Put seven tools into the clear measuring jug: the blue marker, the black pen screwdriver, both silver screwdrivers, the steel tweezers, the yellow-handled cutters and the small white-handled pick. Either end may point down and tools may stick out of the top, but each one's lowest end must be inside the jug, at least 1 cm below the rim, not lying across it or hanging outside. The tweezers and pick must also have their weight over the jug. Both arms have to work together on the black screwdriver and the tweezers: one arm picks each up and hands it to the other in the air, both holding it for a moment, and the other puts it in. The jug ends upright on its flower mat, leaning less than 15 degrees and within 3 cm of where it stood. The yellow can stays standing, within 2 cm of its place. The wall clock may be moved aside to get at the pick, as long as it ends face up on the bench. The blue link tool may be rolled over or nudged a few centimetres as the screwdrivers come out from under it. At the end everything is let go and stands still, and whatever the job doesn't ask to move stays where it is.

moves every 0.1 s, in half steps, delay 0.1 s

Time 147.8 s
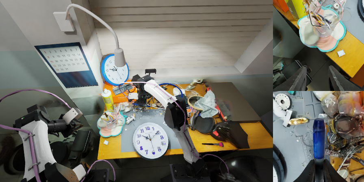C549 R500675363487599507510494599009 L423654316543580542572498431028

R426410478516524541500
R413418471516526545500
R401408470520528550500
R393406473525528554500
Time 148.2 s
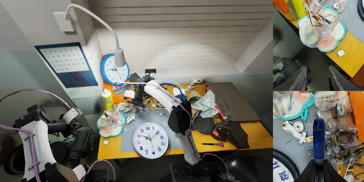C549 R491668358474596512521493597009 L423654316543580542572498431028

R394412479527528556500
R421428495522524546500
R420434499522524548500
R415434497525526552500
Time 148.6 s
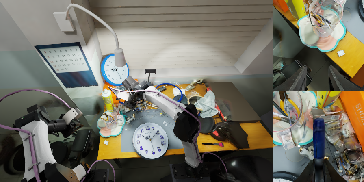C549 R478663352458588523534492594009 L423654316543580542572498431028

R432438500522522542500
R421428495526522548500
R414420499531528554500
R436428503526524544500
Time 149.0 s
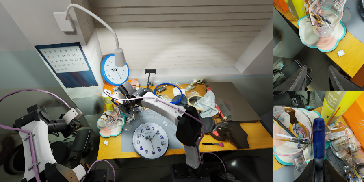C549 R469663348450581530541492591009 L423654316543580542572498431028

R426420500526526548500
R420414503529528554500
R442424507526526546500
R444436501524522544500
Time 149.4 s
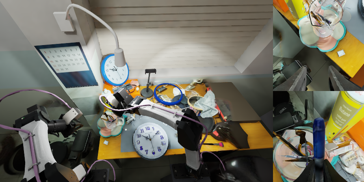C549 R458662344441571539549493587009 L423654316543580542572498431028

R446442507524524546500
R463476511522522540500
R473500508517516533500
R483514508512510525500
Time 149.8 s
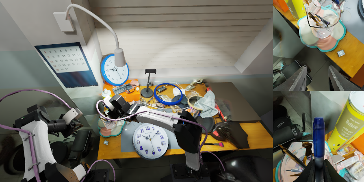C549 R453662344437560549556492582010 L423654316543580542572498431028

R488526505508506517500
R492534501505506512500
R494542499503504508500
R496548498500504504500
